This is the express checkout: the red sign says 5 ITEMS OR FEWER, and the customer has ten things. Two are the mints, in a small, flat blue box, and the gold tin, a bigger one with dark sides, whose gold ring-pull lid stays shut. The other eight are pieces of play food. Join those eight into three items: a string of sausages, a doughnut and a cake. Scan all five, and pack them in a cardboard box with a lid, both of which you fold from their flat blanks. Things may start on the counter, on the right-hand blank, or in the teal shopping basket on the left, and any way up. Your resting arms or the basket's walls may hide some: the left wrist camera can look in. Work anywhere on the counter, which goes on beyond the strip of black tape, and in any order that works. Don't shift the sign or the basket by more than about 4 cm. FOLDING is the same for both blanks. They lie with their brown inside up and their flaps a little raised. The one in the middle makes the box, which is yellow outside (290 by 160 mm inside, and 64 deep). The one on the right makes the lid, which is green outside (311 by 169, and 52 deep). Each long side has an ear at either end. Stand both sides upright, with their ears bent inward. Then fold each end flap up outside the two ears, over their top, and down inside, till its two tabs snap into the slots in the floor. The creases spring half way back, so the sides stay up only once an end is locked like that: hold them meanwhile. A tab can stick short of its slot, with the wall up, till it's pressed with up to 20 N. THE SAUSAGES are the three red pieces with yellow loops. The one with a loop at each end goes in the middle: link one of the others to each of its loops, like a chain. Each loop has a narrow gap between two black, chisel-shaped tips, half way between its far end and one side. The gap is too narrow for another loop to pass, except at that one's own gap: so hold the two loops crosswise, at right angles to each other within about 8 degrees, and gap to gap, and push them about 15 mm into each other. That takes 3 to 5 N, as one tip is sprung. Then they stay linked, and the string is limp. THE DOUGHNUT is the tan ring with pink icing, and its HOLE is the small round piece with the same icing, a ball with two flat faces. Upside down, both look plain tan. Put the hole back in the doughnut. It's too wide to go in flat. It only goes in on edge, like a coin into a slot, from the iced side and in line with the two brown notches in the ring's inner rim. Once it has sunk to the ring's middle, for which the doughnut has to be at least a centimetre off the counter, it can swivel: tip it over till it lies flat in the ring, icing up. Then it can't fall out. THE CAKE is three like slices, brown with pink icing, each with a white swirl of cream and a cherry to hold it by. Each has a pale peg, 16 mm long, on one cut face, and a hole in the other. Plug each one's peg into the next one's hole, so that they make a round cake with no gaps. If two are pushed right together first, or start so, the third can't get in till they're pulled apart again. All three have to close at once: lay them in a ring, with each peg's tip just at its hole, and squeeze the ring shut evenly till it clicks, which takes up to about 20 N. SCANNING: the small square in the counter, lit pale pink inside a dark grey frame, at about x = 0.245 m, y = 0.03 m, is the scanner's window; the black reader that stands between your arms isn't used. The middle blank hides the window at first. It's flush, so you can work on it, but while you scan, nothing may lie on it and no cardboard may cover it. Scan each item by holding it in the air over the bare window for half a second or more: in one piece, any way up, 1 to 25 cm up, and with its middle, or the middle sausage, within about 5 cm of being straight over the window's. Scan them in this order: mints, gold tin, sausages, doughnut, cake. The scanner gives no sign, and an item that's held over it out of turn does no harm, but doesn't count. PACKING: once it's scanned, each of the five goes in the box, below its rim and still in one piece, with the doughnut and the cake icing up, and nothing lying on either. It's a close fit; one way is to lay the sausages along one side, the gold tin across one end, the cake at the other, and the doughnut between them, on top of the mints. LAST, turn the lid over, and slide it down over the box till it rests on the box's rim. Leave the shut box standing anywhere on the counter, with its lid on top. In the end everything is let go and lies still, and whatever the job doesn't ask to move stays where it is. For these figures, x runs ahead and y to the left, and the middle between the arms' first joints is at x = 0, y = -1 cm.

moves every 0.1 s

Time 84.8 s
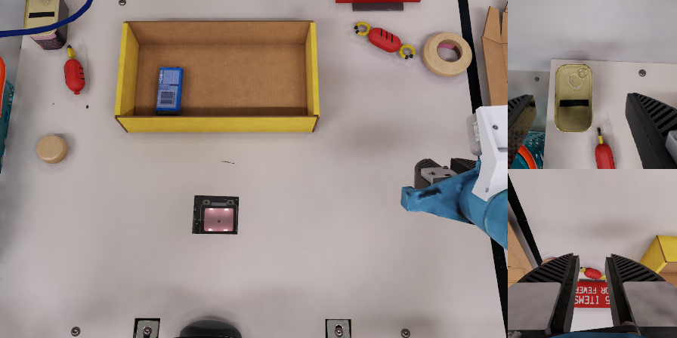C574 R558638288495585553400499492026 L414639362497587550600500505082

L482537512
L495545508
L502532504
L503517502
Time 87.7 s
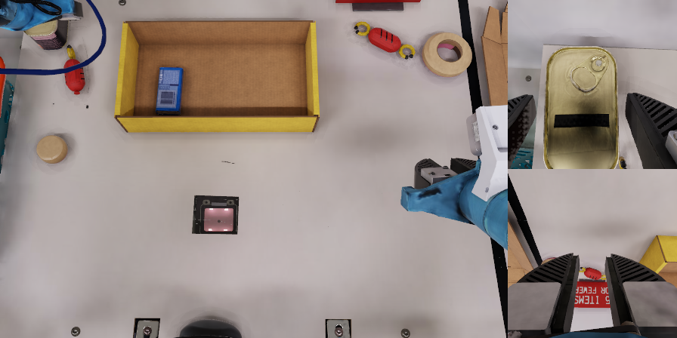C574 R558638288495585553400499492026 L411662364497586550600501505075

L503505500500500500460
L503504500500500500460
L502503500499500500460
L502503500499500500460
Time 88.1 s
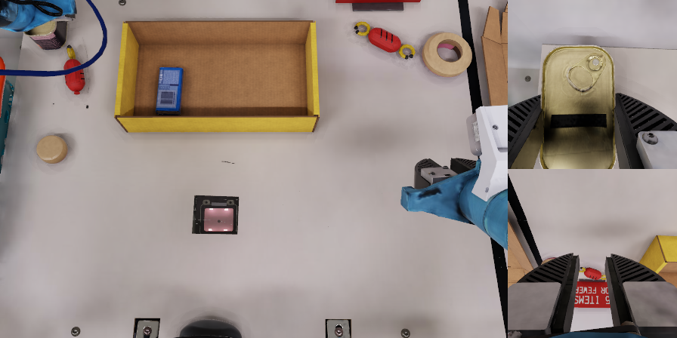C574 R558638288495585553400499492026 L411662364497586551600501505053

L502503500499500500460
L502480499
L502457498
L512444489
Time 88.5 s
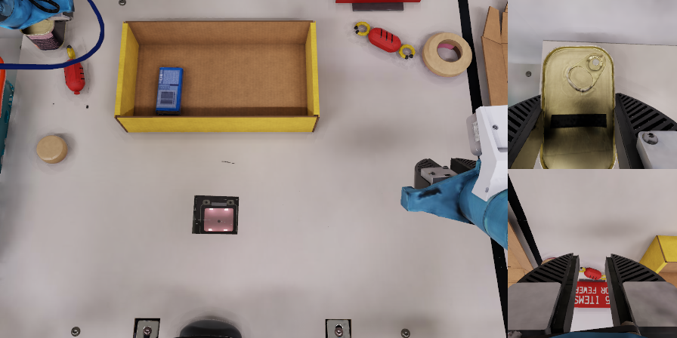C574 R558638288495585553400499492026 L411659362498588547600500504053

L520437482503501500490
L533448469504501500490
L541463460504501500490
L545478454503501499490
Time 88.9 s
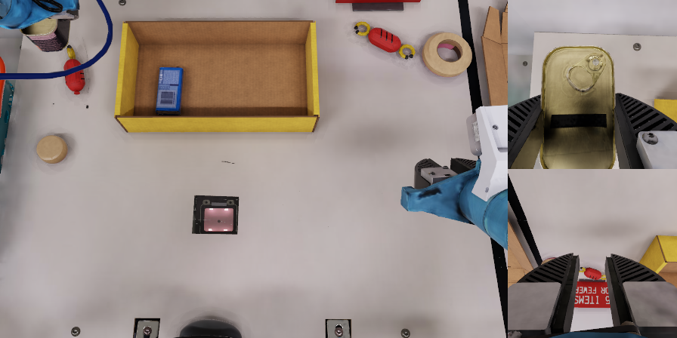C574 R558638288495585553400499492026 L422645351499588547600499503053

L546483454504501499490
L545481456505500499490
L544478458506500499490
L544477458506500499490
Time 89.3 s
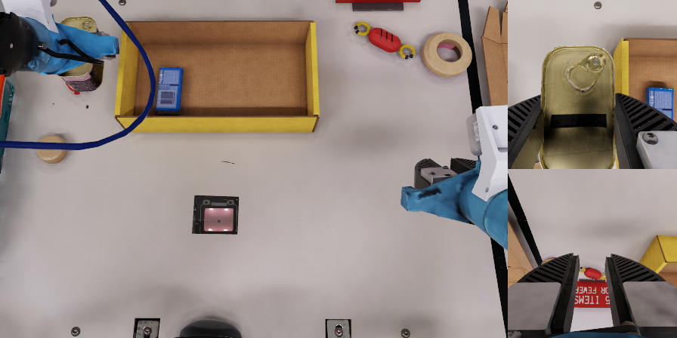C574 R558638288495585553400499492026 L438643333501588547600499502053

L544479458506500499490
L544480457505500499490
L544481457505500498490
L544481455504500498490
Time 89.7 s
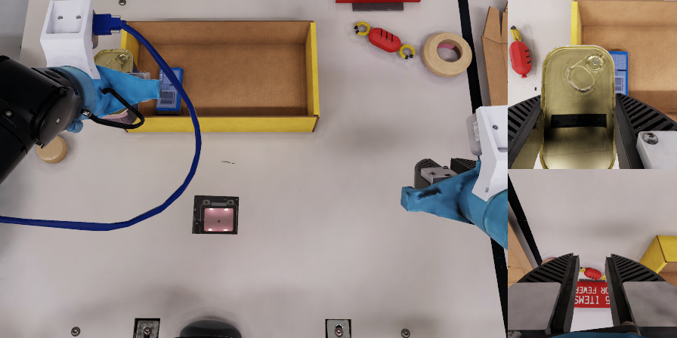C574 R558638288495585553400499492026 L453639318502587550600497500053

L543483453503500499490
L542483453
L541484453503499499490
L540484453503499499490
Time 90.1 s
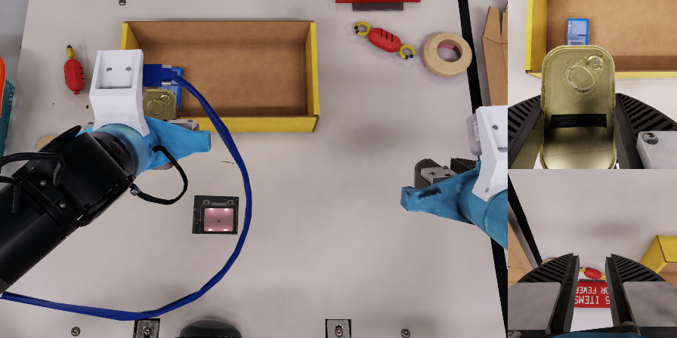C574 R558638288495585553400499492026 L469636301504586550600497498053

L540484453503499499490
L538490455
L537494458
L524511475501498502490
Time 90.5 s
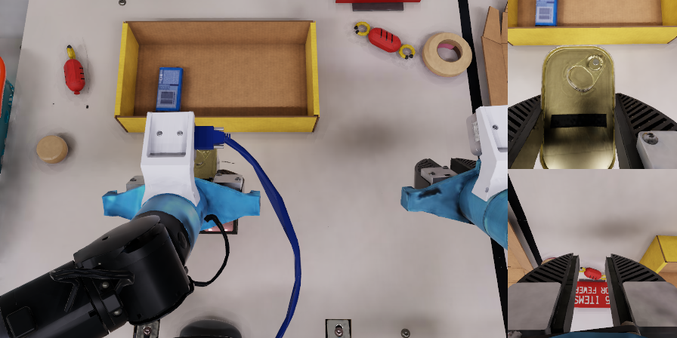C574 R558638288495585553400499492026 L483635284505586550600496497053

L512529491499497504490
L502525502500497505490
L499514505501498503490
L500501506
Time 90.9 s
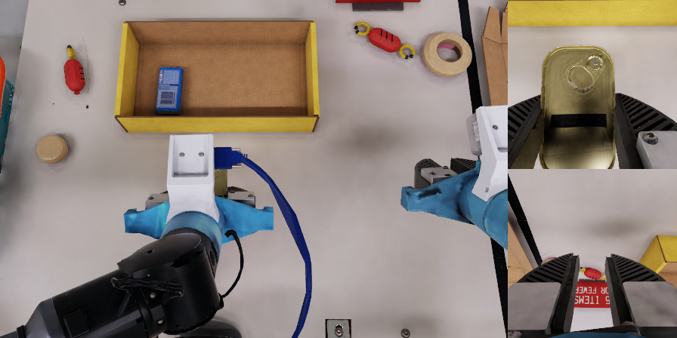C574 R558638288495585553400499492026 L484643282500588548600500500053

L501495506
L500495506
L500495506
L500495506
L500495506
L500496506
L500496506
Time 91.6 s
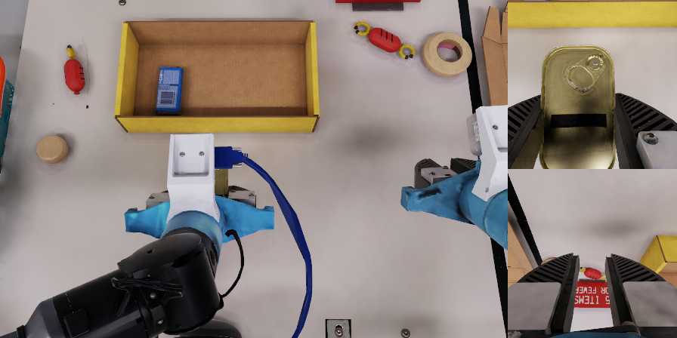C574 R558638288495585553400499492026 L484643282500587549600500500053

L500496505
L500496504
L500497504
L500497504
L500496504
L500497504
L500497504
L500497504
L500496504
L500497504
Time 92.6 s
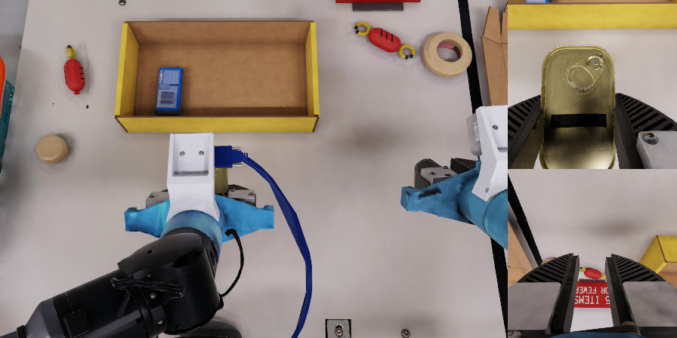C574 R558638288495585553400499492026 L484643283500587549600500500053

L500497503
L500497503
L501497503
L501497503
L500497503
L500497502
L500497503
L501497503
L500497503
L500497503
L501479511502500499490
L501461520503501498490
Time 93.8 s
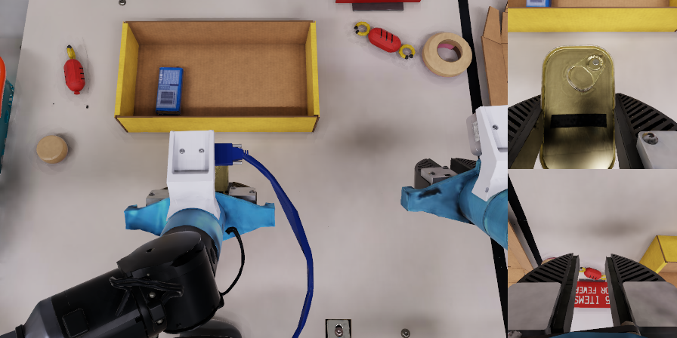C574 R558638288495585553400499492026 L485640284501587550600499500053

L501457538505501498490
L500463552505501499490
L499471560505500499490
L500476562505501500490
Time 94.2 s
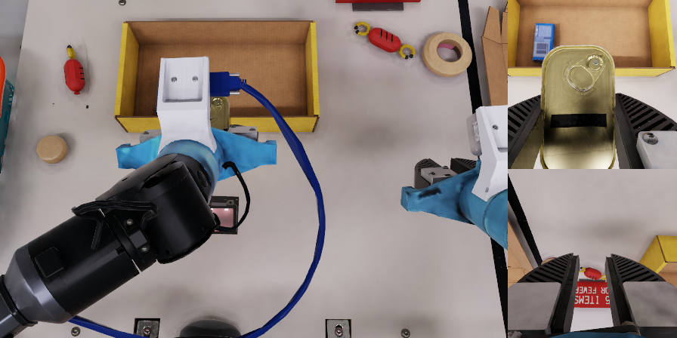C574 R558638288495585553400499492026 L485628301503584555600496499053

L501477562505501499490
L504475563505502498490
L505484561505502498490
L505494558505502498490
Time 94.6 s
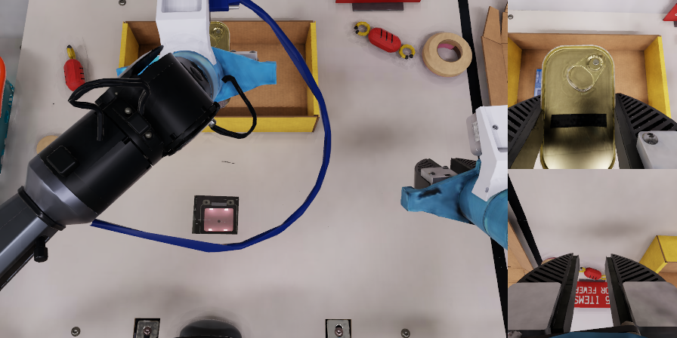C574 R558638288495585553400499492026 L486623322504581558600495499053

L504516539501501500490
L504533523498501501490
L504542510497501501490
L505545504497501501490
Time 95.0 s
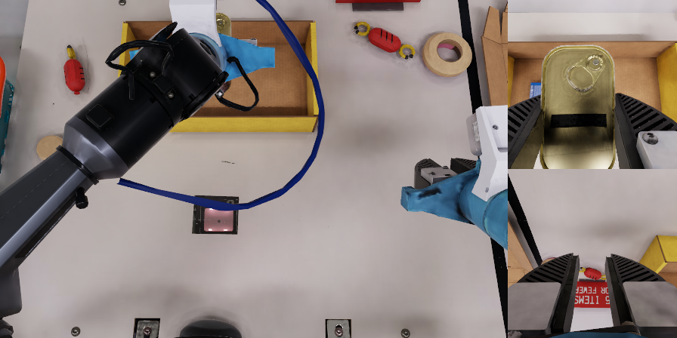C574 R558638288495585553400499492026 L485635329502583556600498498053

L504547503497500501490
L503546504497499501490
L503545505498499501490
L503545504498500501490
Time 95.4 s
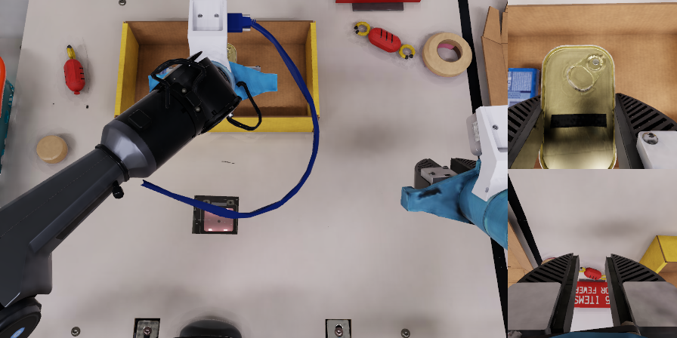C574 R558638288495585553400499492026 L486652328500586551600501499053

L502532504
L501520504
L500510505
L501506505
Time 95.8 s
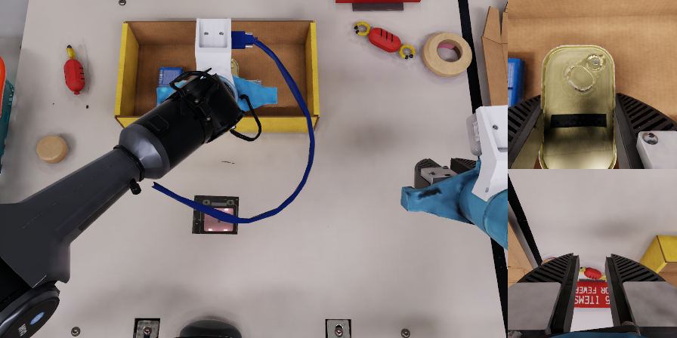C574 R558638288495585553400499492026 L486661328500587550600501498053

L500502505
L500500504
L500499503
L500499502
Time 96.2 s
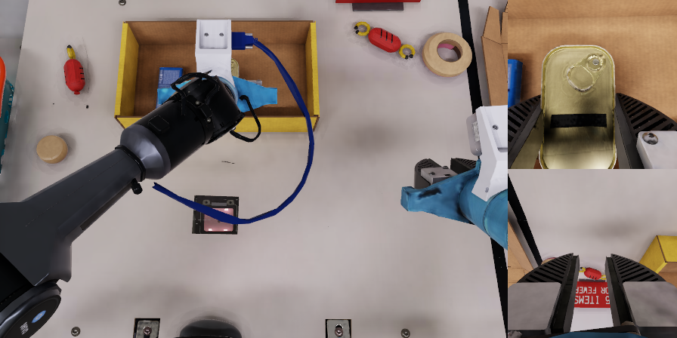C574 R558638288495585553400499492026 L486661329500586551600501498053

L500499503501499500514
L500499502501500500511
L499499502501500500508
L499499502
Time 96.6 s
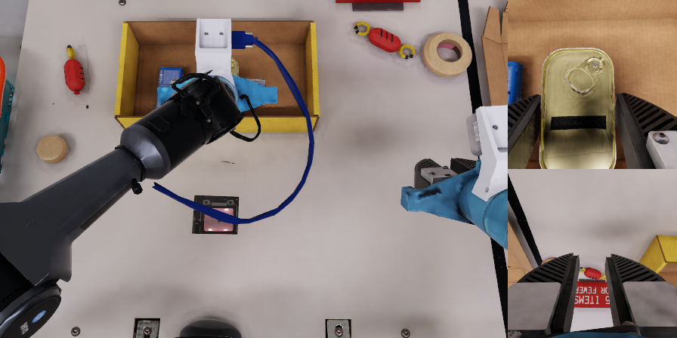C574 R558638288495585553400499492026 L487661329500586551600501498063

hold
hold
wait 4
R522505506496504500528 L499477500
R543510512492509500528 L498453500
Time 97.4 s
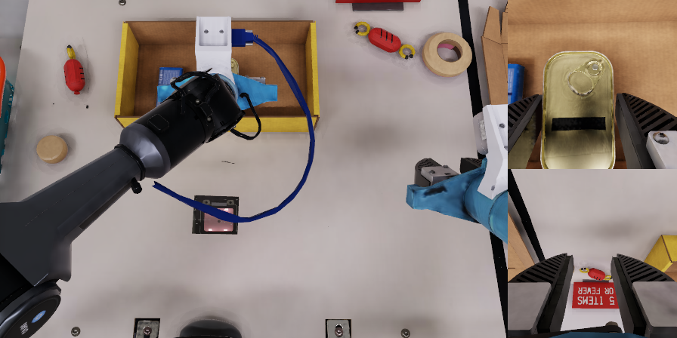C574 R562638289497585552400499495045 L487658330500586552600501499063

R558513516489512501516 L479449501500497500500
R560514517488512502500 L460454503499495499500
R561515516489511504500 L441476505498493500487
R560515516489511505500 L432492506497492501487
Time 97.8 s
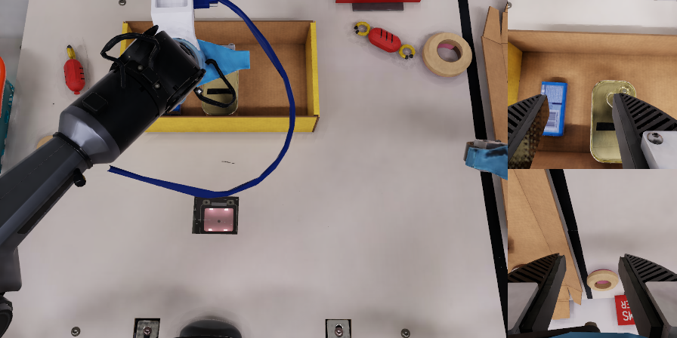C574 R583643295502591542401497511054 L474643333498585553600500505054

R560515516490511507500 L430501505497493501493
R559514517490511508500 L432503505498493500500
R559514516491511509500 L435501507499494500500
R559514516491510509500 L436499508499494499500
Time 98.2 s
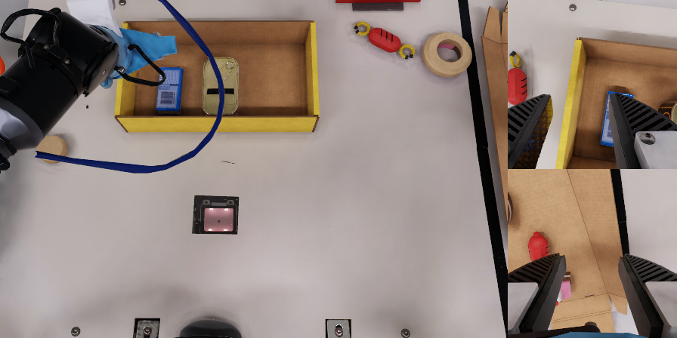C574 R604647301501595533404492526054 L449644336492586550599501514051

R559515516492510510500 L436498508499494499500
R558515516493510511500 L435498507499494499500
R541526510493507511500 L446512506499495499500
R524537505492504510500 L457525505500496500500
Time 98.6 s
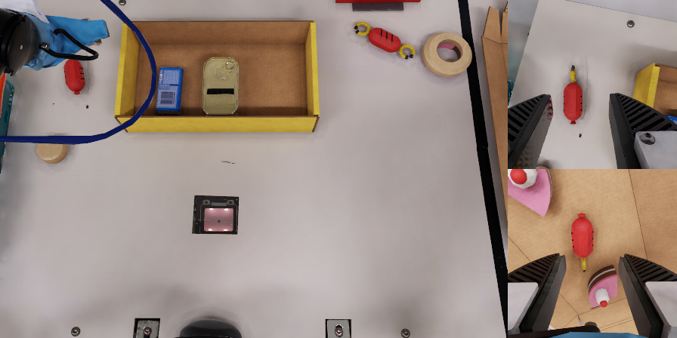C574 R623654306495596526409485538054 L427644339488586549597501523051

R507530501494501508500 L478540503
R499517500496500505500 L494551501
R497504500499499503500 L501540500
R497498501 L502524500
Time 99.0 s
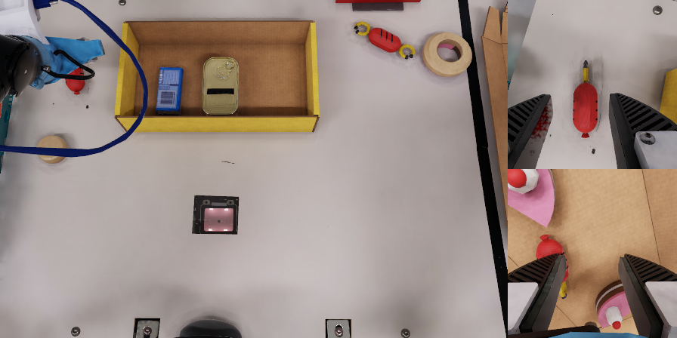C574 R624660306491597522410483539054 L424656339487586549597501523051

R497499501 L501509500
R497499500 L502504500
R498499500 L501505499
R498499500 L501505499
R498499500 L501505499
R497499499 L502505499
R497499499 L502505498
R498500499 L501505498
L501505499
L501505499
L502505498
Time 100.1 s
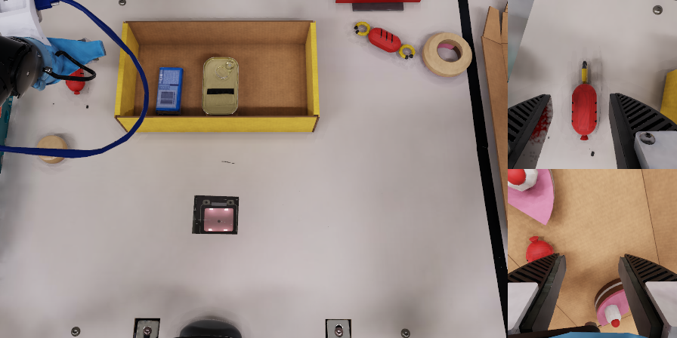C574 R624660306491597523410482539054 L424657340487586550597501523051

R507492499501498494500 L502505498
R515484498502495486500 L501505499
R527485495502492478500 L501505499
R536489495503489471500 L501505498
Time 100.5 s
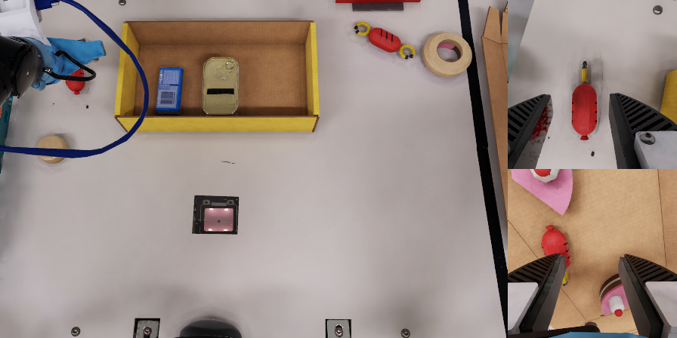C574 R629656305502597525406493534054 L424657340487586550597501523051

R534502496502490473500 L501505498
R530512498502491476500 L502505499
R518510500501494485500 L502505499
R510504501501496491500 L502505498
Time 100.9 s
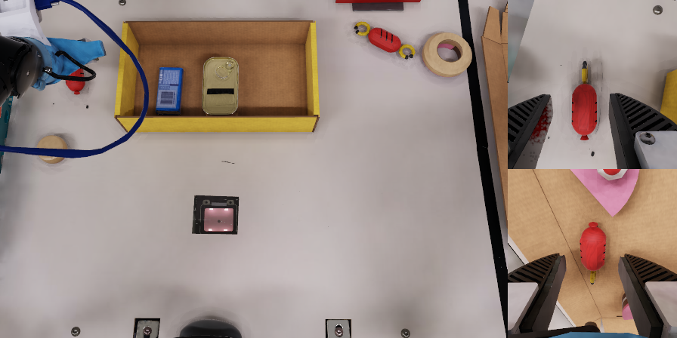C574 R638660304520594527404513527054 L424657340487586550597501523051

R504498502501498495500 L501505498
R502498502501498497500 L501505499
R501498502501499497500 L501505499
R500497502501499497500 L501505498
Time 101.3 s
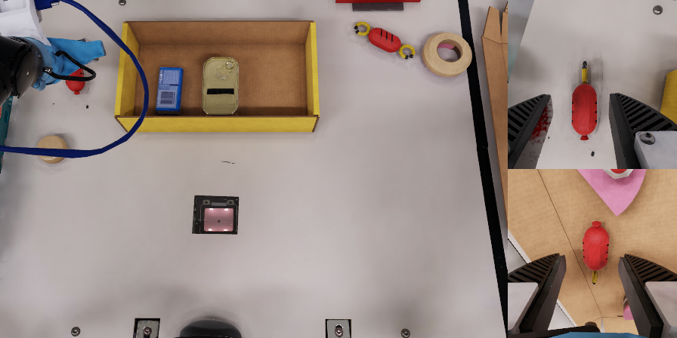C574 R638660304521594527404514526054 L424657340487586550597501523051

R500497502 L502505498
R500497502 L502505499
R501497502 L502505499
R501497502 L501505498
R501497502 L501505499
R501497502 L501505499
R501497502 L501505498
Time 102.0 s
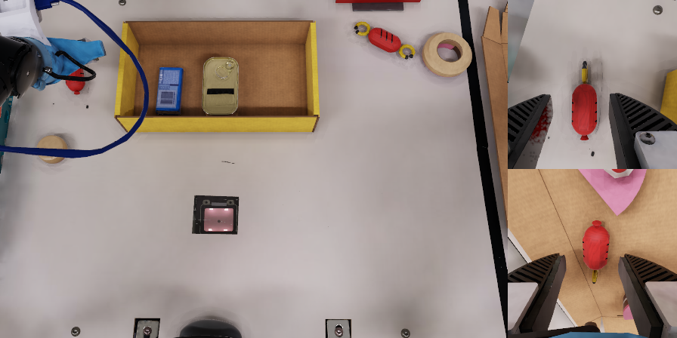C574 R638660304522594527404515525054 L424657340487586550597501523051

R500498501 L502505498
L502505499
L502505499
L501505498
